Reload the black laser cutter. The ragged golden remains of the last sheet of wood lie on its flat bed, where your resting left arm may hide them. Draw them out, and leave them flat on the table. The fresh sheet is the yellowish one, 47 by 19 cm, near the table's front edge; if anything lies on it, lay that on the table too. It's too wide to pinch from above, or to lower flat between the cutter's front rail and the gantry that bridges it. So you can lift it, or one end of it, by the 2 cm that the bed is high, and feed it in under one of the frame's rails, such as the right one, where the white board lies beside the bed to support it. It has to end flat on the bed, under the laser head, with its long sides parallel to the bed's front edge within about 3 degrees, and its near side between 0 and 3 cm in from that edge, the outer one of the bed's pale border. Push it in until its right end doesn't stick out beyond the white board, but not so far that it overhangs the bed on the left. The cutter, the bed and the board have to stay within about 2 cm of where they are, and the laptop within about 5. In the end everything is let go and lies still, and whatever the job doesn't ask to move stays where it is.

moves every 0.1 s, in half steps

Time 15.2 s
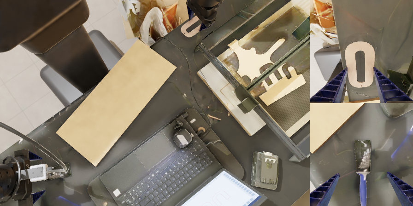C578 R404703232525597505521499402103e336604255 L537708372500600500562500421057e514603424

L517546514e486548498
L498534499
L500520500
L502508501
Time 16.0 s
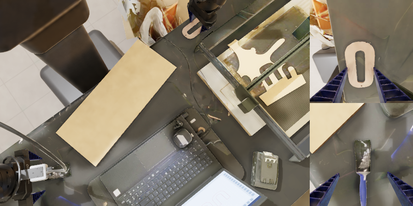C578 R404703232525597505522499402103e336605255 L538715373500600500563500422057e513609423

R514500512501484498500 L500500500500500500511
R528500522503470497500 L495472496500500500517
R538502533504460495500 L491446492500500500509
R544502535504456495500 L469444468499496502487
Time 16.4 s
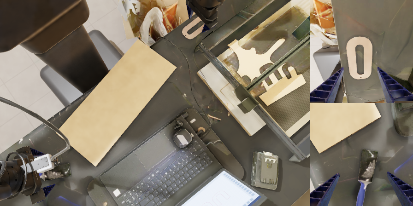C578 R410703237526596513544500410103e339608253 L536708371499600500564500423071e513606424

R542502537504454495500 L444454449497488503482
R548502539504454495500 L421470426493484505463
R550506541504456495500 L412482415493482505472
R544510535504460495500 L405496412493482508461e488580474
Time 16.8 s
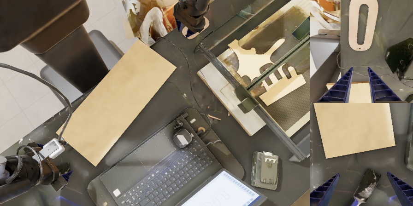C578 R419704245523594523570500429103e346613250 L521703357497600497574500433027e513610422

R534514527503464497500 L409502410492482506474e483594464
R524522521501480498500e531500479 L431520427493490505480
R519528514500494500500 L453534448497498503493
R508524509 L475536471
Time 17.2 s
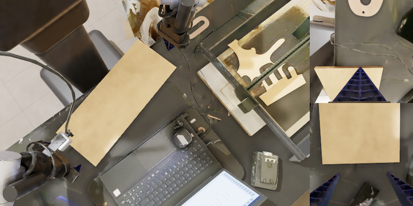C578 R424708249521594527579500438103e351616248 L509707344494600493578500438000e511625415

R509518508 L485530481
R504510501 L494516495
Re504490493 L496504499
Re502488491 L500500500
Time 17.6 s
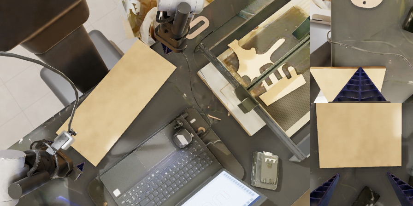C578 R425710250521594527579500438103e352617247 L507710342494600493578501438000e510628413

hold
hold
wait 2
R499502502 L499502502
R497504503 L497504503
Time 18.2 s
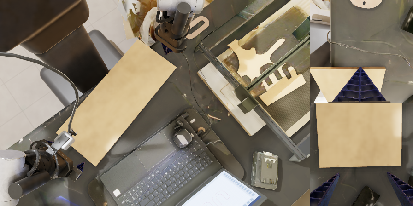C578 R425710250521594527579500438103e353616247 L508710343494600493578500438000e510628413

R496506505 L495506503
R495506506 L493506502
R496506505e501486493 L493506502
R496506505e504482490 L495506503
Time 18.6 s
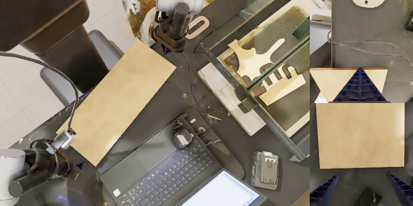C578 R424711251521594527578500438103e353615247 L507711343494600493578500438000e509629414

R496506502 L495508503
R497504503 L496506502
R497504503 L496506502
R498504506 L499506502
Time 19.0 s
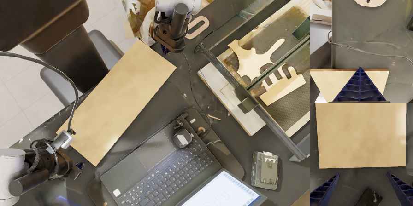C578 R424712251521594526578500438103e353614246 L506712343494600493578500438000e509629414

R496506507e502488494 L499506502
R496506507e501486493 L499506502
R495504503 L497506500
R496504505 L497504500
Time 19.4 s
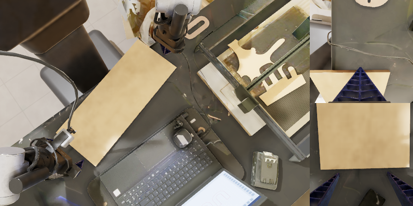C578 R423713252521594527578500438103e353613245 L506713343494600493578500438000e508629414

R497504503 L500504500
R499508504 L500506500
R499506504 L500506500
R499504504e504488493
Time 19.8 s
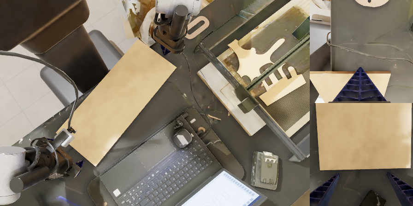C578 R423714252521594527578500438103e353613245 L506714343494600494578500438000e508630414

Re504488493
hold
hold
hold
R500500503500502500500 L497500497500502500500
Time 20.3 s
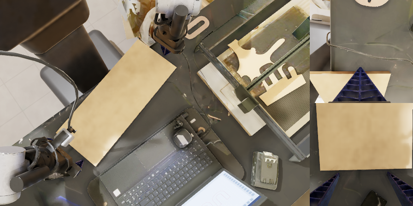C578 R423714252521594527578500438103e354612244 L506714343494600493578500438000e508630414

R503500505 L495500496
R505498510 L494500492499502502500
R507498514 L491500489496500502500
R510496516 L489498488493500505500
